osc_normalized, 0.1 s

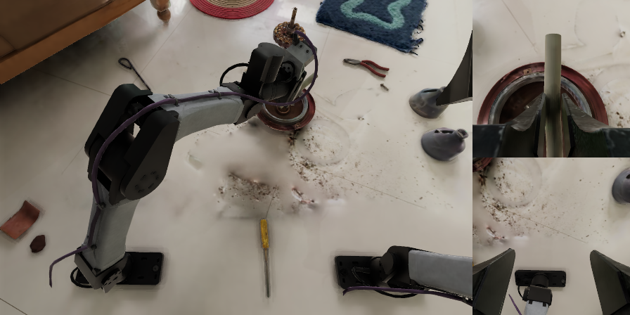R 276 -353 306, 47 1 -88, 1 -100 -1, 87. L 470 -137 103, 55 -76 -33, -81 -59 2, 17. Camera 42 23 580, 40 2 -91, 2 -100 -1

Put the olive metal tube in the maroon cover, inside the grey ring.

[0.000, 0.000, 0.000, 0.000, 0.000, 0.000, -1.00, -0.015, 0.007, -0.075, 0.009, 0.011, 0.001, 1.00]
